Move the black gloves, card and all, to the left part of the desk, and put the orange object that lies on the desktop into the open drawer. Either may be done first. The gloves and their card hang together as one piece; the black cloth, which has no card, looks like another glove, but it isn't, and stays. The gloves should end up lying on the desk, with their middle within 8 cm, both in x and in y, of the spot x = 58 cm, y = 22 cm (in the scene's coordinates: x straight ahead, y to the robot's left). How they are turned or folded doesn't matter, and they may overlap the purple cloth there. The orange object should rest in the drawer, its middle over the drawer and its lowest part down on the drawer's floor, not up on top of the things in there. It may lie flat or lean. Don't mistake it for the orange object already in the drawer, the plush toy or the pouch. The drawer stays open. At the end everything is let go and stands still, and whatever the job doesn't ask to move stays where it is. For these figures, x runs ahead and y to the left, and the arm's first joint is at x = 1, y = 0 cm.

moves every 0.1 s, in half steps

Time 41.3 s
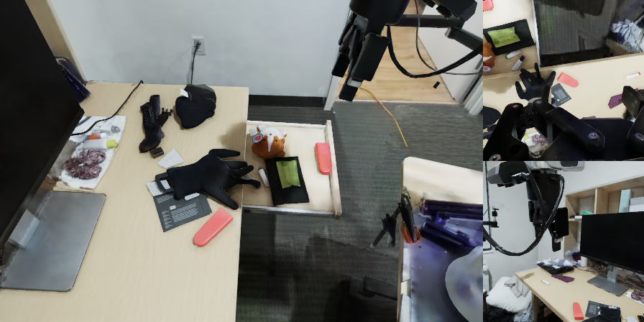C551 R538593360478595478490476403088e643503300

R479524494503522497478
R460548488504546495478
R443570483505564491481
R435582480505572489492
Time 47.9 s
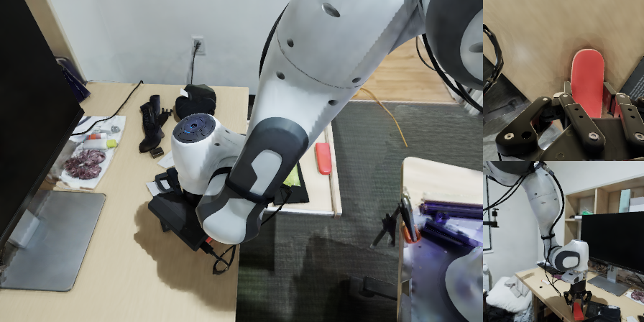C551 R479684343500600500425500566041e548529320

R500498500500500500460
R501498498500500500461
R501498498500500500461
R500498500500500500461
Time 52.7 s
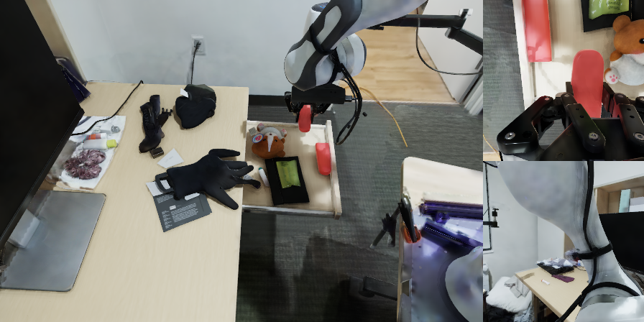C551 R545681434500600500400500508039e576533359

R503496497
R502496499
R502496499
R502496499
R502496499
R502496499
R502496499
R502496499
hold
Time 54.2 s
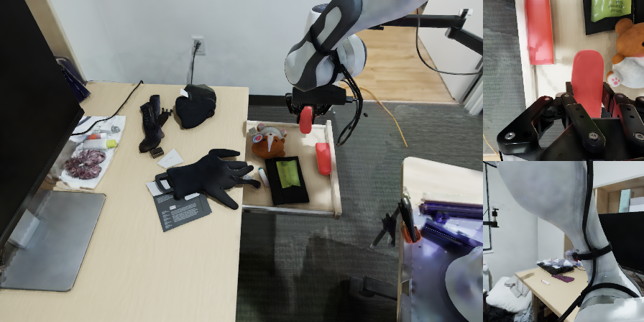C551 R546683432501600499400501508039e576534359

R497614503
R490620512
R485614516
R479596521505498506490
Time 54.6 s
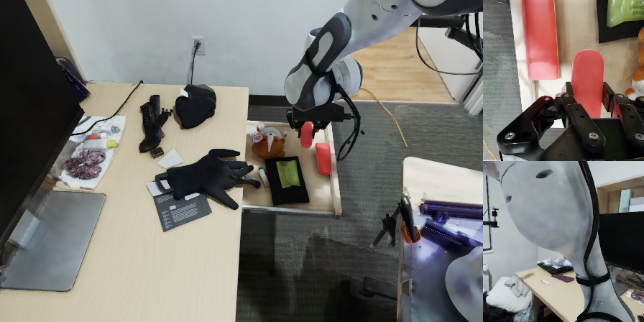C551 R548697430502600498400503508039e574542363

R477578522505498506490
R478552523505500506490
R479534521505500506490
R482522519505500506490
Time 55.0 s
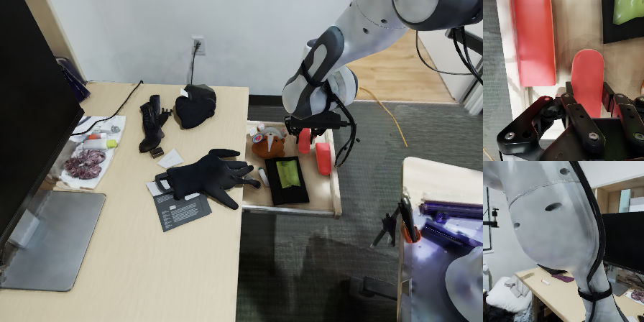C551 R547703431502600498400503508039e572547365

R482518518505500506490
R483518516505500506490
R483518514505500506490
R486518510
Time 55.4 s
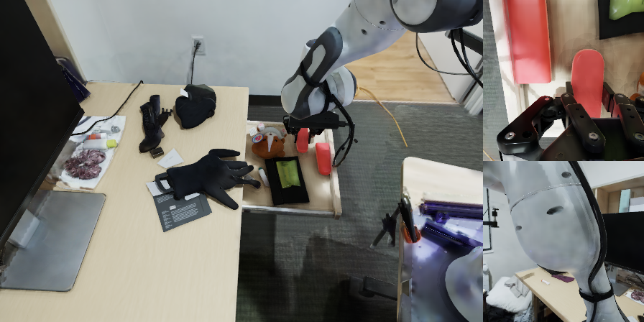C551 R546704432501600499400501508039e572548366

R492516506
R496510505
R501502504
hold
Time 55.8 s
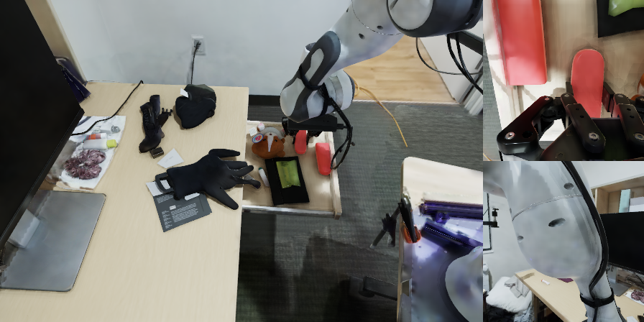C551 R545706433500600500400500508039e572550367

R500496500
R501498498
R499498496
R499498496
R501498496
R501498496
R503498497
R503498497
R503498497
R503498497
R503498497
R503498497
R503498497
R501496498
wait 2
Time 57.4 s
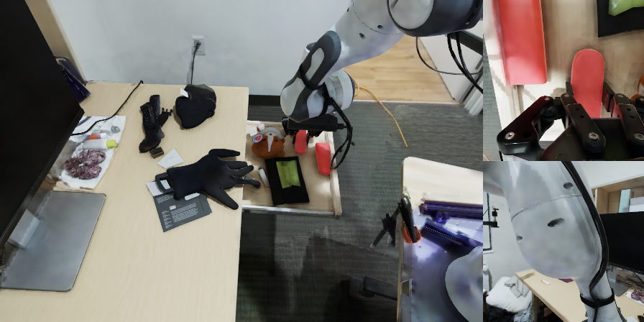C551 R545706433500600500400500508039e572550367

R500496500500500500517
R500496500500500500517
R500496500500500500517
R501496498500500500511
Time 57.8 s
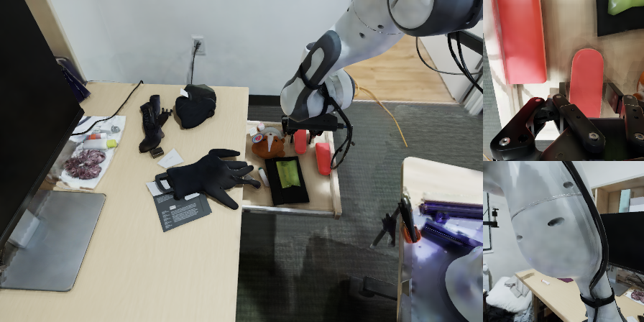C551 R545705433500600500400500508055e572550367

hold
hold
hold
hold
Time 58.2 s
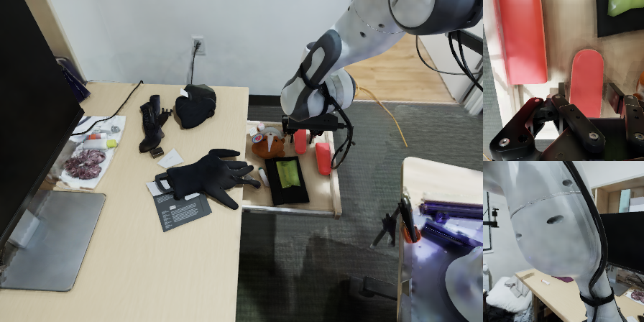C551 R545705433500600500400500508056e573549366

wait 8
R499474502
R499448502
R500408500
R504376495
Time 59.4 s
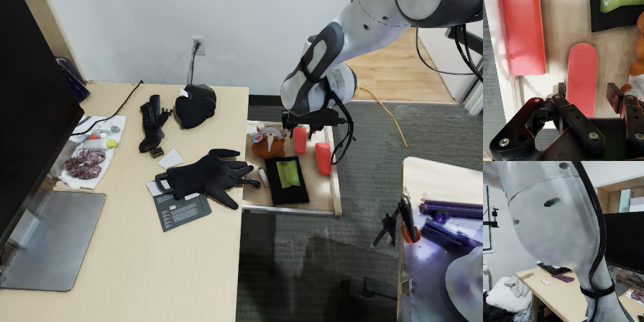C551 R544698435499600501400499508056e573545364

R505346489
R505326485
R491322468495518496500
R476324455495536496500
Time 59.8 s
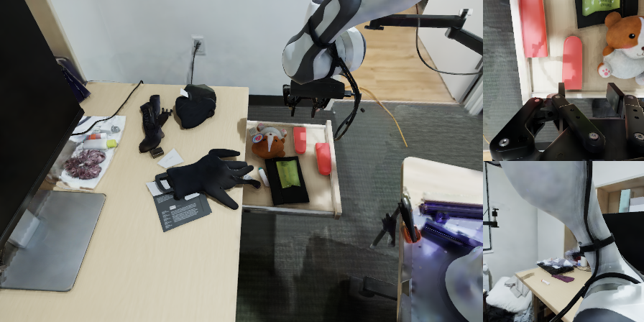C551 R543674435499600501401499511056e576529355

R446350431497552497500
R418376412497558497500
R396422395497562497500
R385456390499564498500
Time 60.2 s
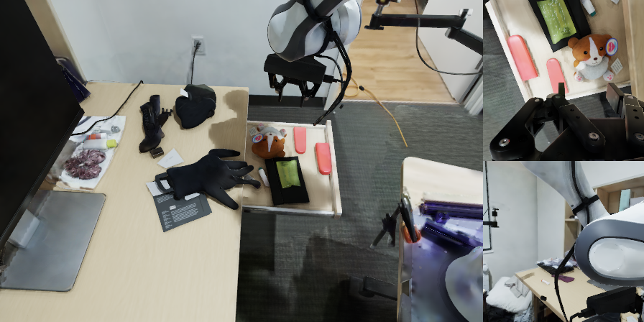C551 R531656425498600500406498533056e575518342

R380488392499564496500
R381506397499566496500
R379512403499566496500
R378514406499566496500
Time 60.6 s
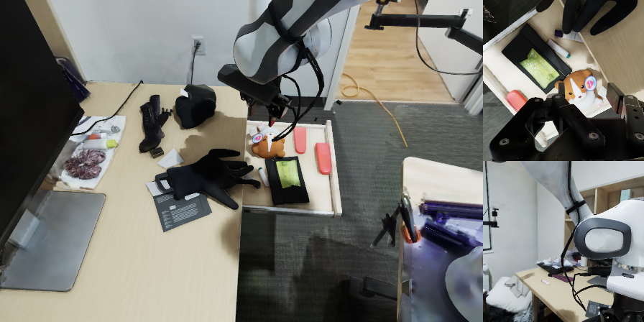C551 R510654407498600500420499560056e568516333

R376518412499566496500
R373520417499566496500
R366522424499564496500
R364524425500564494500
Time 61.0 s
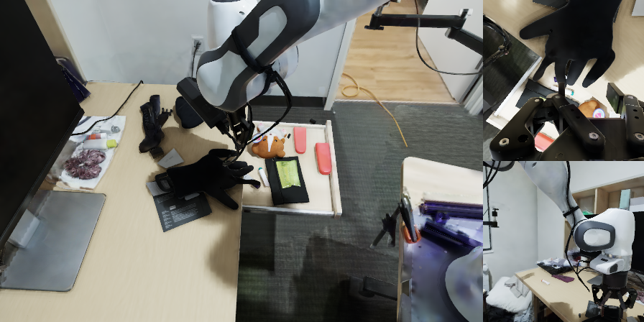C551 R489655387498600499446500584056e560518324

R370524433502558494500
R378524442502554494500
R398524458502538494500
R415522470502524494500
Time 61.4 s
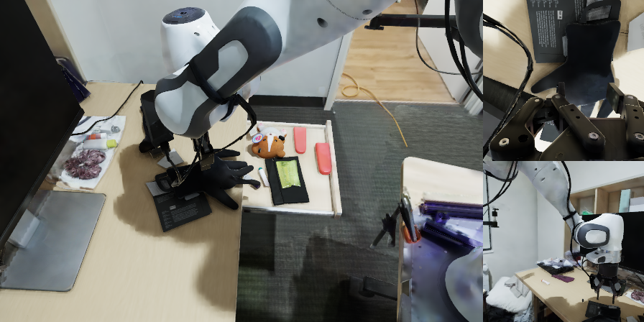C551 R472656374498600499465500594056e553523319

R444518493502514494500
R466516508502510494500
R482512518502508494500
R490510520501506496500
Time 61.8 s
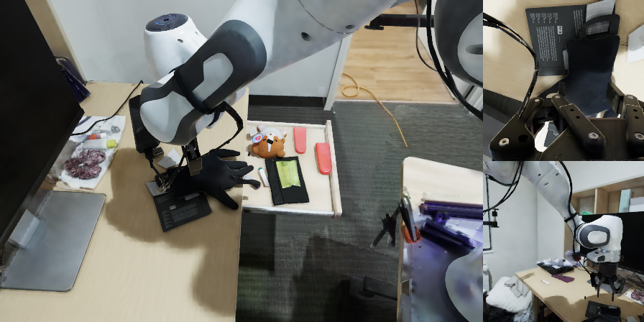C551 R468657373499600499467500594056e550526318

R491510516501506496500
R490510512501506496500
R489510509501506496500
R491508508
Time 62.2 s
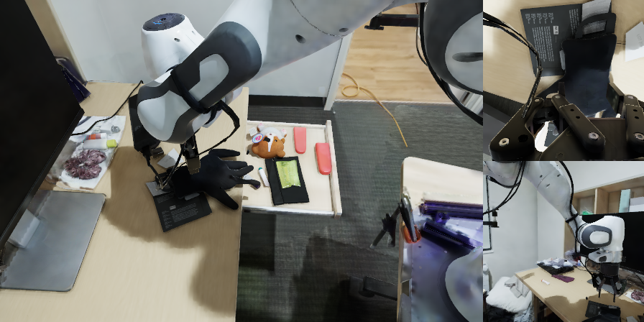C551 R467658374500600499470501595056e549527318

R494506505
hold
hold
R502496499
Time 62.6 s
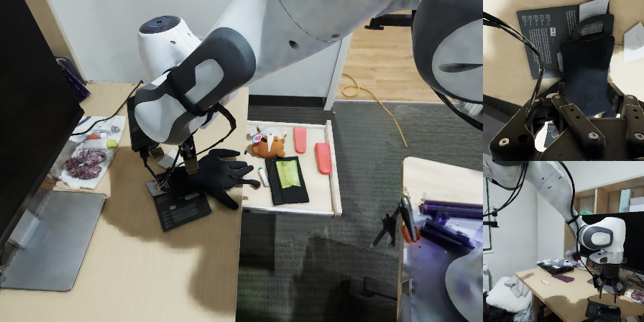C551 R466659374500600500470500596056e548528318

R504496499
R504496499
R504496499
R504496499
R504496499
R503496497
R503496497
R503496497
R502496499
R504496499
R504498499
R504498499
R504500499
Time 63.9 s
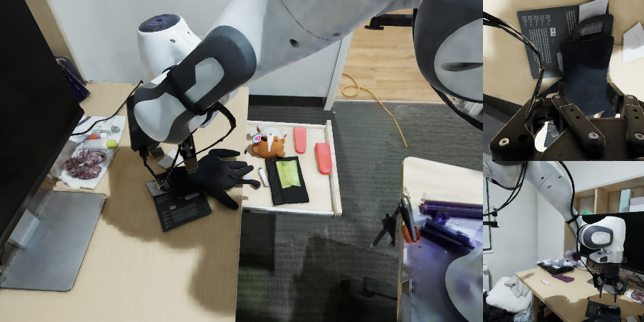C551 R466658374500600500470500595056e548528318

R504500499
hold
hold
hold
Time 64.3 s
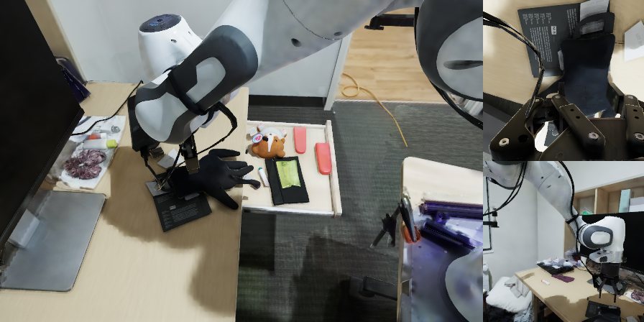C551 R467658374501600500470501595056e548528318

hold
hold
R492530506501500502532
R486558510501500502532
R483590516501500502529
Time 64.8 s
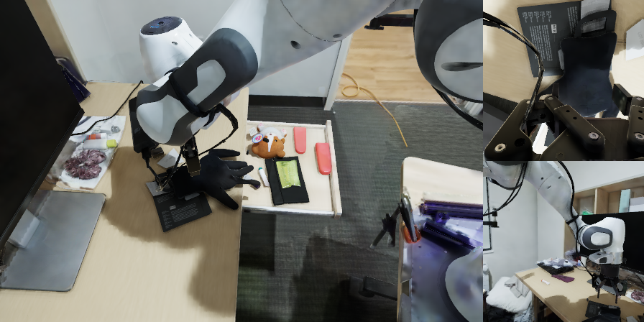C551 R467660374501600500470500595074e547529318

R476618518501500502519
R472622517499502504509
R468616515
R466596515498500506500
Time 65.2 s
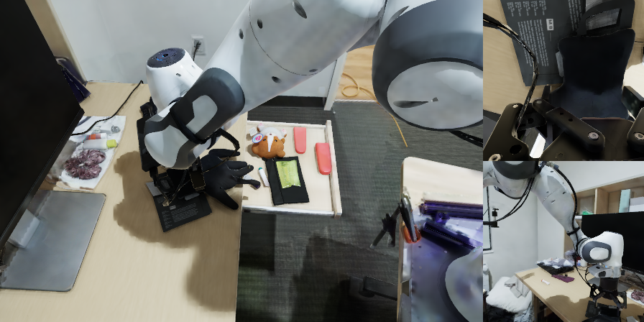C551 R468675375503600501471500596088e542537320

R467576513498500508500
R467550511498500508500
R470532510498500508500
R470522510498500508500
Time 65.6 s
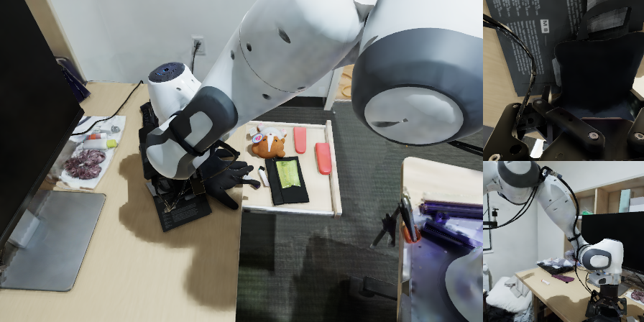C551 R468681376504600502471500596088e540542321

R472516508496500507500
R474518509496500507500
R477520508496500507500
R481520507496498505500
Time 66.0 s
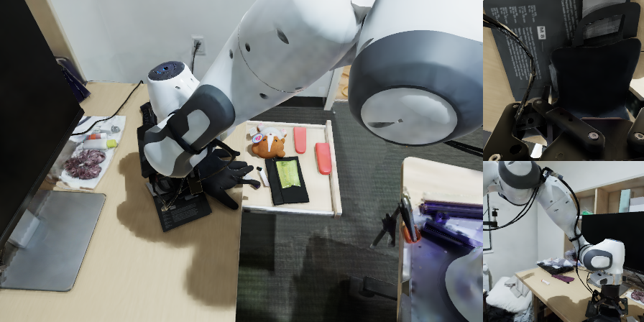C551 R466681376502600500471500596088e539543321

R488516505
R491508503
R494502500
R497496497
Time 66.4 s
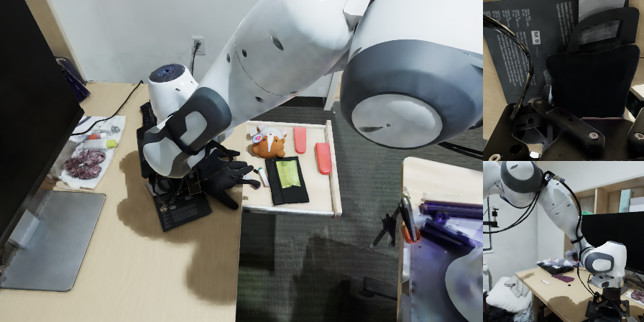C551 R464684377501600500470500596088e539545323

R501494498
R502496499
R504496499
R504496499
R504496499
R504496499
R504496499
R504496499
R504496499
R504496499
R504496499
R505496497
R505498497
R505498497
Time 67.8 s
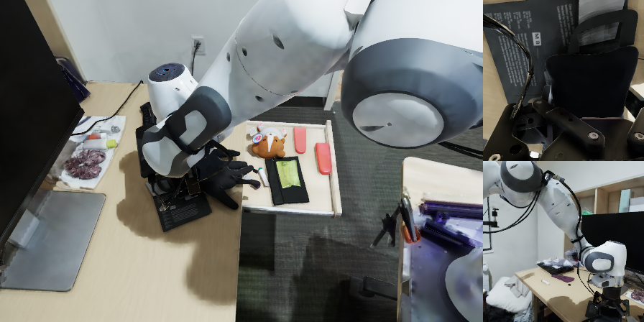C551 R464683377500600500470500595088e539545323

hold
hold
hold
hold
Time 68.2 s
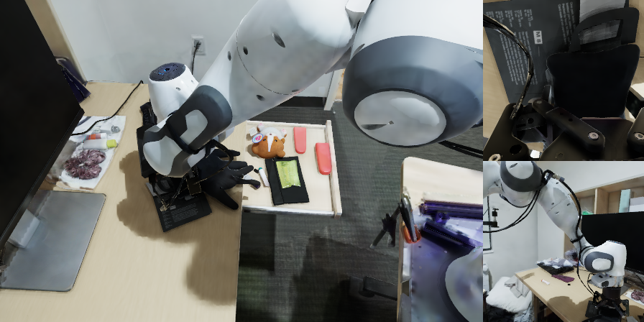C551 R464683377500600499470501596088e539544323

hold
R498500499502500501460
R498500499502500501460
R500500500502500501460
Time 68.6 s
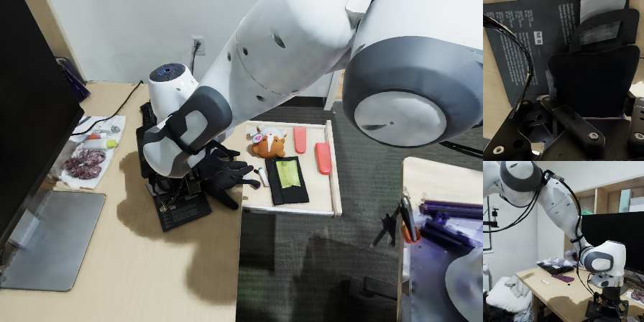C551 R464683376500600500470500595069e539544322

R499500502500502500460
R503504503500502500460
R506508500501502498460
R507510498499502498460
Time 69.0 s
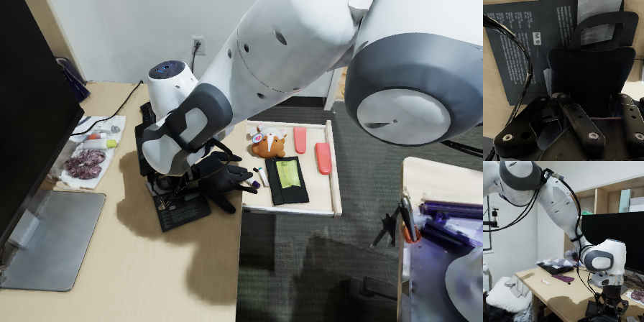C551 R464681377499600500470500595046e539544322

R505510497499500498460
R505510497499500498460
R505510497
R505510497
R505510497
R505510497
R505484497
R505456497
R505412497
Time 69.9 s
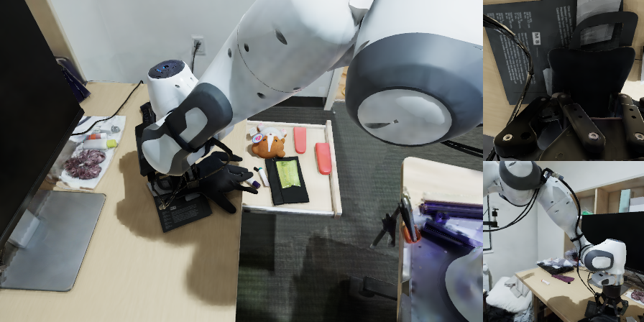C551 R464680377500600500470500595045e540542321

R503370497
R502326488500502500460
R502302480500502500464
R507306464500494500464
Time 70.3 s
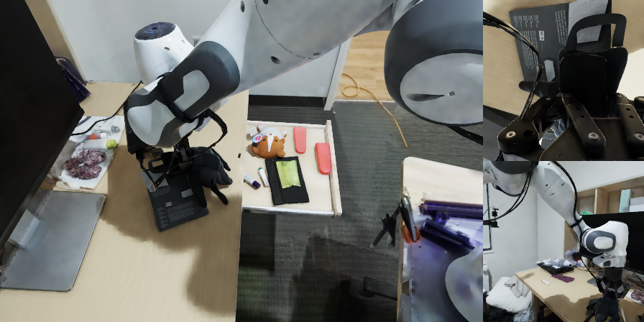C551 R462659376500600499469500595037e545532318

R510320455501486498464
R513370456502462499490
R515414463502440499490
R514450469502422499490
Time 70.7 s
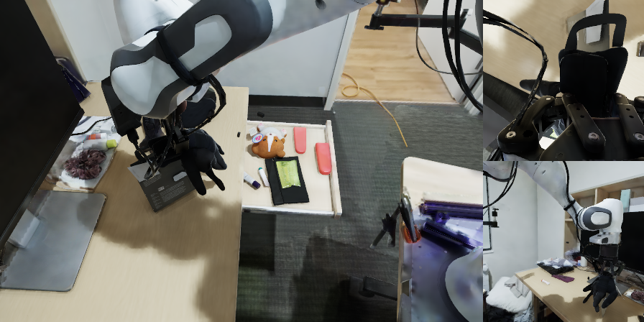C551 R462640369499600499450500587037e553521314

R511468470502414499490
R505474468502410499490
R501472469502408501490
R499472470502408501490
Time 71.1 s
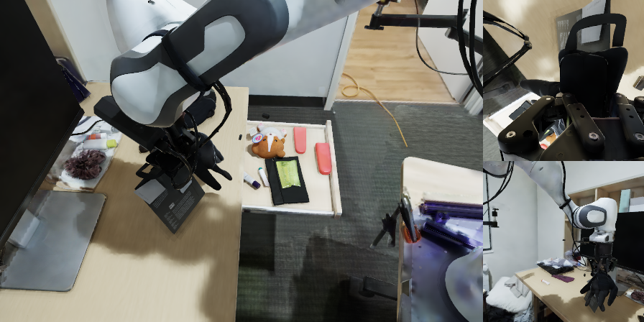C551 R463639363501600499420501560037e555518313

R500474473501408502490
R500476473501406502490
R498480472503406503490
R496482472503406503490
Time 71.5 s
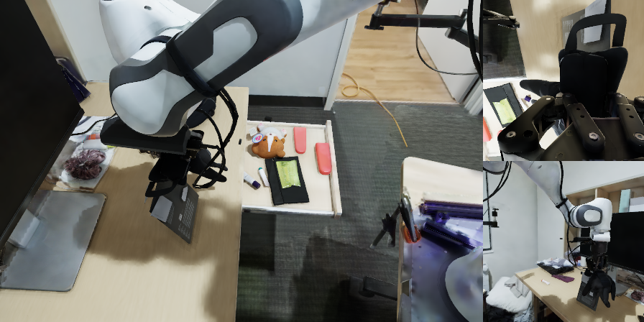C551 R463638356502600498401502511037e558516313

R494482473503408505490
R493482475503408505490
R492482477505408506490
R492482477505406506490
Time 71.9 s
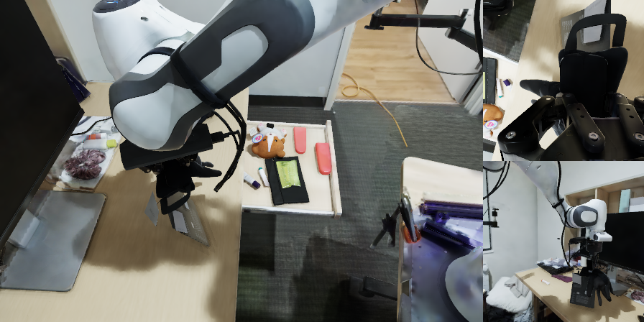C551 R463639350503600498407502464037e559515313

R493482475504406507490
R493482475502406507490
R492482477505408506490
R492482479505408506490
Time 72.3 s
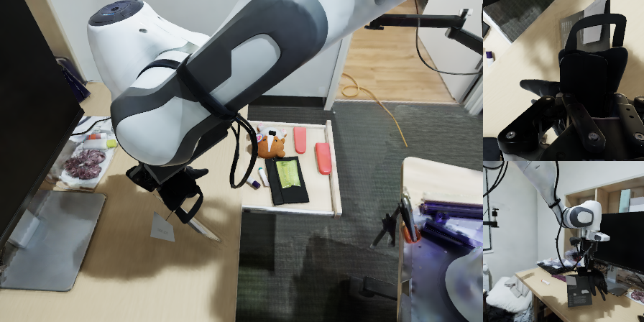C551 R463639344503600498434500425037e560514313

R490482478505408506490
R489482476504406507490
R488482478504406507490
R490480491504434507490
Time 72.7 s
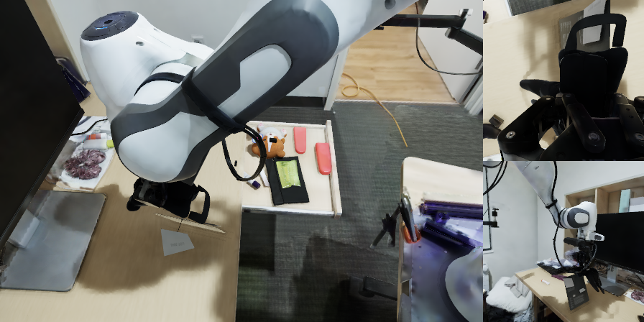C551 R462640337503600498475498403037e561514312

R491480503505462506490
R492478512505482506490
R491478516505492506490
R491480516505496506490
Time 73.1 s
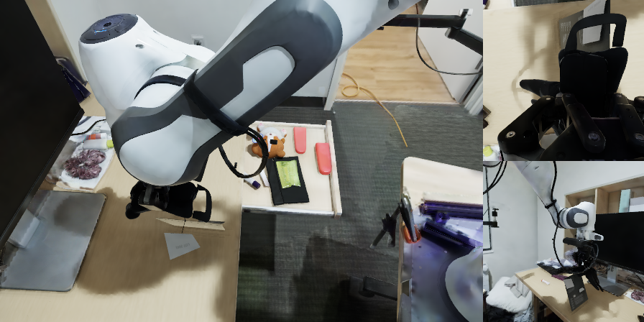C551 R462640337503600498486498401037e561514313

R491480516505496506490
R492482512505498506490
R493488508
R497494503
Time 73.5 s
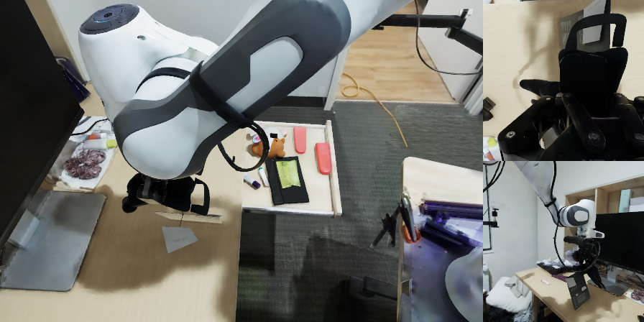C551 R461637338500600500487500401037e562513313

hold
hold
hold
hold
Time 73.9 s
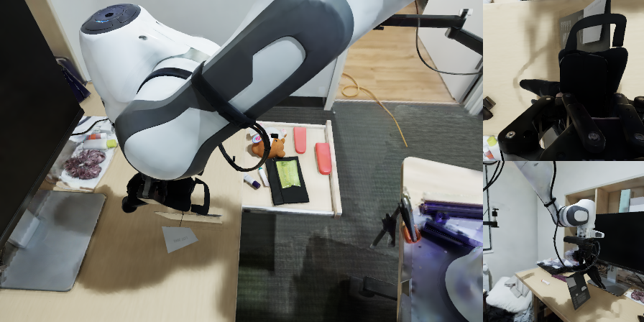C551 R462637338500600500488500401037e562513313

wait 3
R496520472
R494538444500504500490
R491564405
R489584379
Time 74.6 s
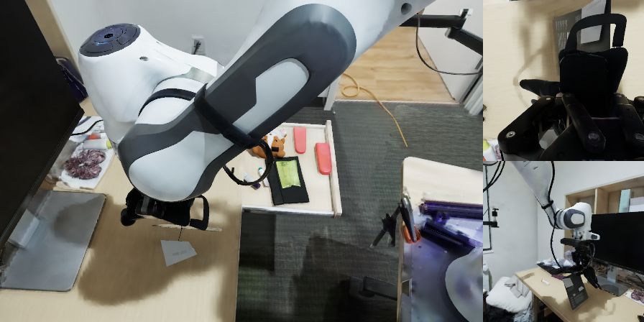C551 R461642330500600499486499401037e561514311

R485604370
R485616372
R486628389
R485638405
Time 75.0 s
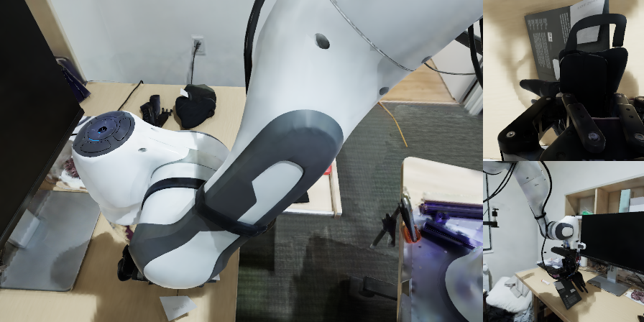C551 R460657310500600499487499401037e554519306

R485632426
R482624442
R479600460
R475580473
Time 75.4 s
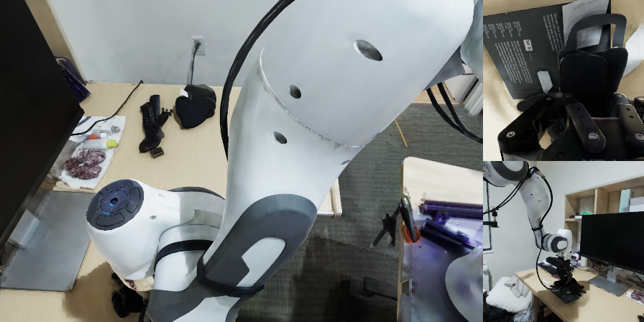C551 R461674299500600498486498401037e546528303

R476550489
R482534499
R484520504
R488514507
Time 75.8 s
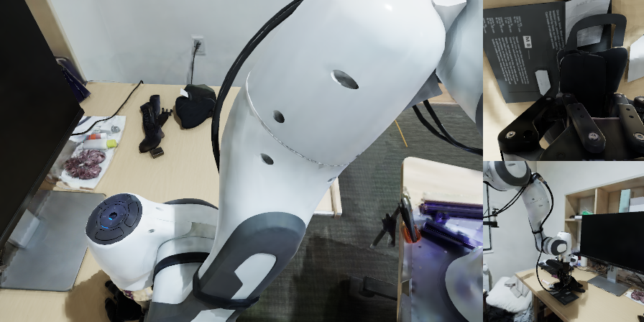C551 R459677298500600498486498401037e543531303

R489514507
R489514507
R490514505
R493512502
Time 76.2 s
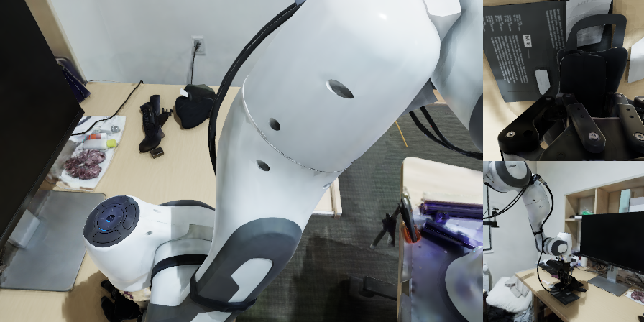C551 R458678298499600499486499401037e543532302

R498508501
R502506501
R506506502
R508504502
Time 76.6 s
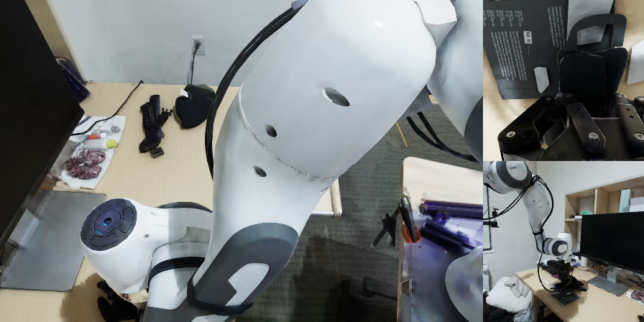C551 R457679298499600500486500401037e542532301

R508504502501502498540
R508504502501502498540
R508504502501502498540
R502498501501500498540
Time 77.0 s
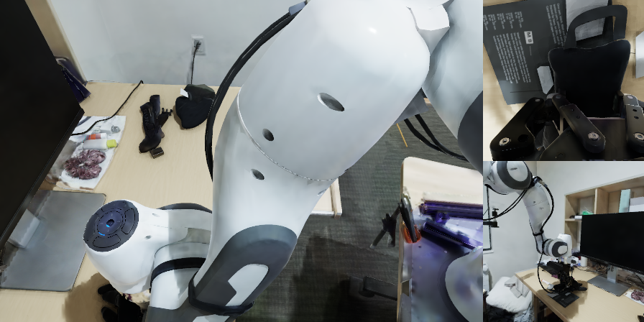C551 R459681299500600500485500401060e542533301

R497490497500500500532
R495486496499500502523
R497488497499500502513
R501490498
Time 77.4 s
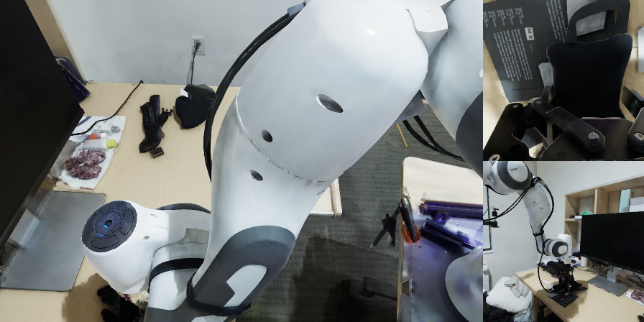C551 R458680299500600500485500401088e541533301

R502490499
R502492499
R504492499
R504496499
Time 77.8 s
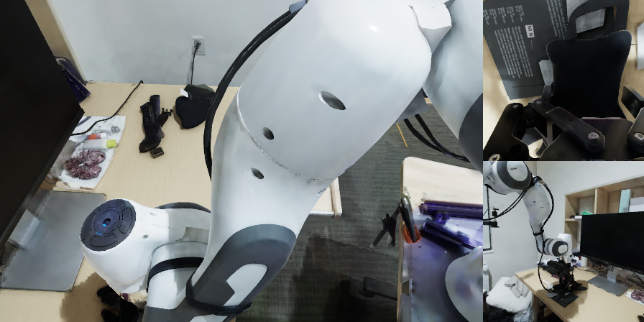C551 R457679299499600500485500401088e542533301

R507498498
R509500499
R507500498
R504478499
